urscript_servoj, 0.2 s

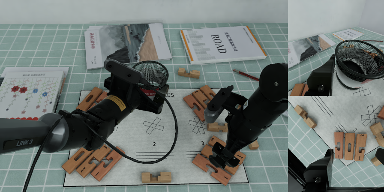R joints 20 95 -58 15 52 -41, 280 -155 64, 0 19 -98, 76 -63 -12, 100. L joints -33 107 -52 -1 -34 3, 427 19 120, 80 -53 -30, -55 -83 0, 91. Camera 30 35 560, 62 -1 -78, -1 -100 0
servoj([0.3562, 1.6611, -1.0168, 0.2639, 0.9101, -0.7083]) # right
rq_move(0) # right
servoj([-0.5678, 1.8757, -0.9107, -0.0130, -0.5975, 0.0582]) # left
rq_move(23) # left

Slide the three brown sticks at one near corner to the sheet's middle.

servoj([0.3599, 1.6884, -0.9943, 0.2728, 0.8730, -0.7281]) # right
servoj([-0.5467, 1.9055, -0.9713, -0.0007, -0.5543, 0.0497]) # left
rq_move(34) # left
